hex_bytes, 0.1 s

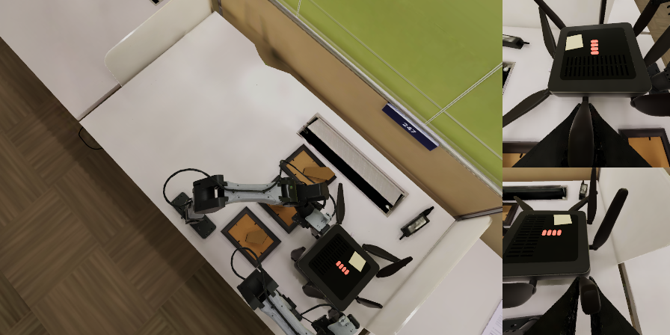R 285 1213 -177, 56 70 44, 63 -2 -77, 15. L 232 1241 110, 47 69 -55, -73 -4 -68, 14. Camera 1384, 0 97 26, 100 0 0

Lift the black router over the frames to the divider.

7728158558047EF811FFF7A582D86C7E57FE803FFF
